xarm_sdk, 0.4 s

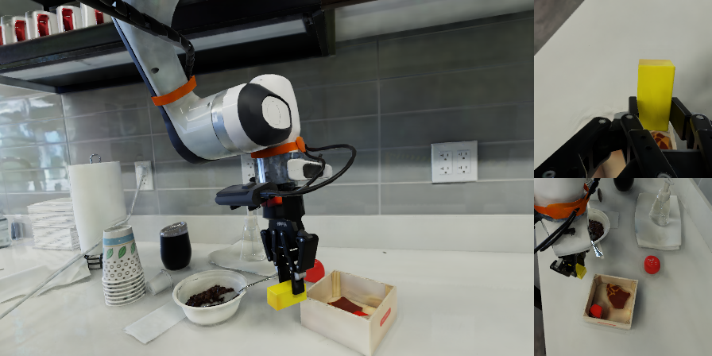R 391 -132 103, -10 -10 -99, 50 85 -13, 30. Camera -17 -312 333, 88 46 -11, 46 -89 -7
arm.set_servo_cartesian([390.6, -131.6, 103.4, -172.4, -2.1, 149.1])
arm.set_gripper_position(302)

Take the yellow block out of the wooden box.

arm.set_servo_cartesian([358.1, -99.3, 73.4, -172.9, 0.0, 143.1])
arm.set_gripper_position(0)
